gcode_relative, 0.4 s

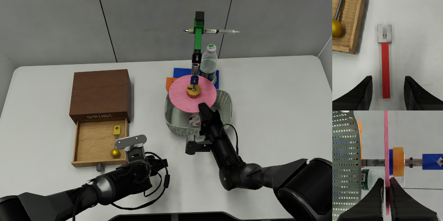R 412 -87 158, 96 28 -9, 9 0 100, 3. L 270 93 81, 40 3 -91, 19 -98 5, 31. Camera 11 6 880, 48 2 -88, -2 -100 -3

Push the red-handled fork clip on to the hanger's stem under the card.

T1 G91 G1 X0.4 Y-0.1 Z0.5 A0.0 B0.0 C0.0 S0.0
T2 G91 G1 X-9.5 Y-5.9 Z-3.0 A-0.1 B0.6 C0.9 S31.6
